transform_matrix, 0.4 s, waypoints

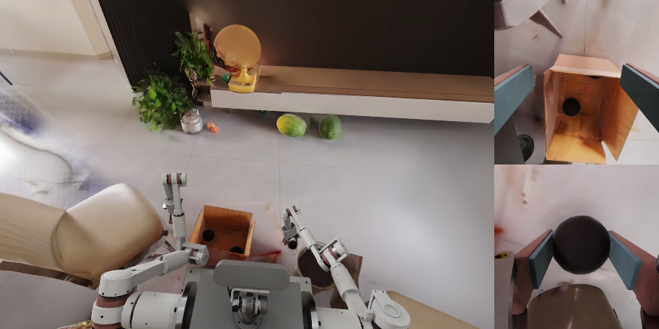R 530 -278 35, -14 -28 -95, 48 -86 18, 50. L 458 379 412, -1 3 -100, 100 2 0, 78. Camera -102 10 1478, 67 3 -74, 7 -100 3
right matrix: 0.865 0.481 -0.144 0.530 0.430 -0.857 -0.284 -0.278 -0.260 0.184 -0.948 0.035; gripper: 0.050
left matrix: -0.020 1.000 -0.005 0.458 0.999 0.020 0.030 0.379 0.030 -0.004 -1.000 0.412; gripper: 0.078

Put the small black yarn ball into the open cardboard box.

right matrix: 0.862 0.428 -0.271 0.525 0.456 -0.889 0.047 -0.185 -0.220 -0.164 -0.962 0.172; gripper: 0.008
left matrix: -0.020 1.000 -0.005 0.456 0.999 0.020 0.029 0.378 0.029 -0.005 -1.000 0.412
